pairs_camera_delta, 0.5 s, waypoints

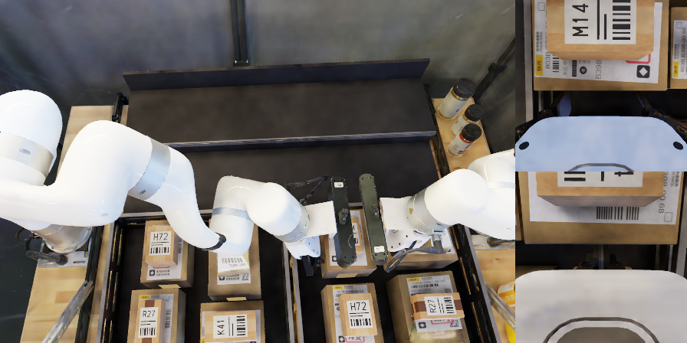R 273 154 887, -24 43 87, -4 -90 43, 0. L 133 166 897, 40 38 83, 4 90 -43, 78. Camera 988, -2 -43 -90

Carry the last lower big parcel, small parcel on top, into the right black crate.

R: position x=-4 y=+14 z=+30 rotation rx=+0.0 ry=-0.4 rz=+0.2 | L: position x=+4 y=+13 z=+29 rotation rx=+0.0 ry=+0.2 rz=-0.4 grip=-1
